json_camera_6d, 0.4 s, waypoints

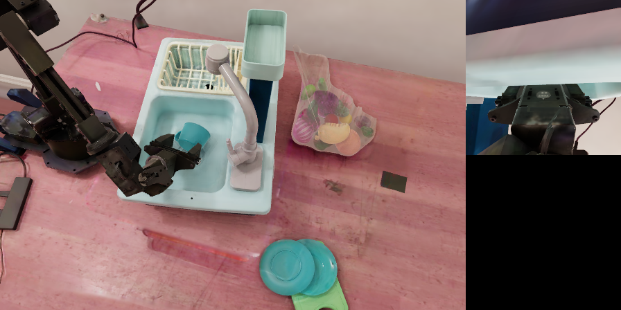R -95 -15 663, 31 -35 88, -92 -33 20, 53. Camera 663, 0 -50 -87
{"arm": {"position": [-0.095, -0.015, 0.663], "rotation": [-0.221, 0.877, 0.427, -0.923, -0.329, 0.198], "gripper": 0.053}}

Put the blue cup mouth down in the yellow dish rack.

{"arm": {"position": [-0.085, -0.022, 0.683], "rotation": [-0.241, 0.862, 0.445, -0.912, -0.358, 0.199], "gripper": 0.053}}
